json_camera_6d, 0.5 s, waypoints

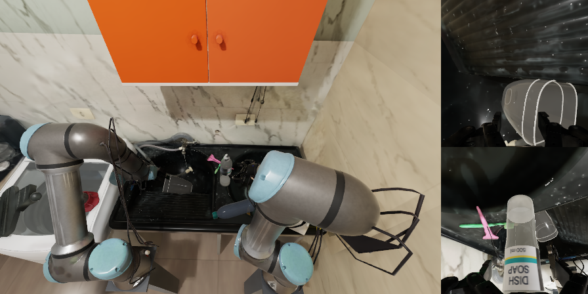R 70 127 976, -71 6 70, -52 63 -58, 87. L -353 205 1151, 63 52 57, -78 42 47, 55. Camera 971, 2 -67 -75
{"right": {"position": [0.070, 0.127, 0.976], "rotation": [0.480, 0.774, 0.413, -0.518, 0.630, -0.578], "gripper": 0.087}, "left": {"position": [-0.353, 0.205, 1.151], "rotation": [-0.008, 0.744, -0.668, -0.777, 0.416, 0.472], "gripper": 0.055}}

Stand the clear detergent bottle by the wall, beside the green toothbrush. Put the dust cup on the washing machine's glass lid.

{"right": {"position": [0.036, 0.117, 0.996], "rotation": [0.478, 0.775, 0.413, -0.518, 0.629, -0.581], "gripper": 0.047}, "left": {"position": [-0.344, 0.230, 1.180], "rotation": [-0.010, 0.744, -0.668, -0.777, 0.414, 0.474], "gripper": 0.015}}
